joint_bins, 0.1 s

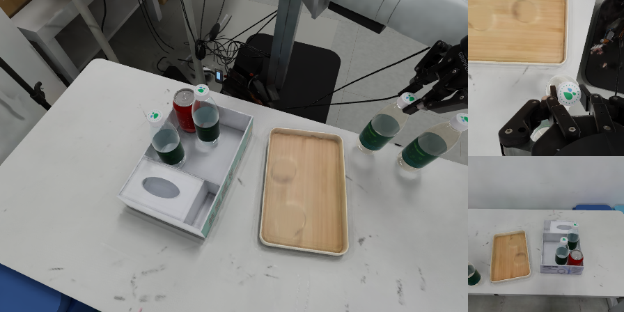R joints 124 55 94 -119 -14 -75 -33, 219 155 198, 23 -28 -93, -78 -63 0, 32. Camera 685 126 595, -34 -31 -89, -68 74 0

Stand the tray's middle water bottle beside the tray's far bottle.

128 127 127 126 127 129 128 62
